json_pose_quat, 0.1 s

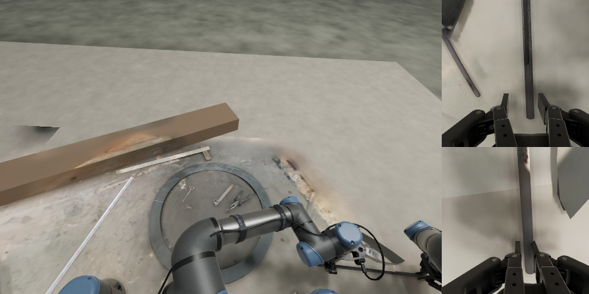R 144 -892 16, 0 1 -100, 99 -10 0, 14. L 181 -484 40, -2 -16 -99, -100 9 0, 41. Camera -44 -27 977, 66 0 -75, 4 -100 3
{"right": {"position": [0.144, -0.892, 0.016], "rotation": [0.002, -0.742, -0.670, -0.004], "gripper": 0.014}, "left": {"position": [0.181, -0.484, 0.040], "rotation": [0.060, 0.674, -0.734, 0.053], "gripper": 0.041}}

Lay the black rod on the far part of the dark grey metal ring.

{"right": {"gripper": 0.000}, "left": {"position": [0.180, -0.484, 0.023], "rotation": [0.059, 0.674, -0.734, 0.052]}}
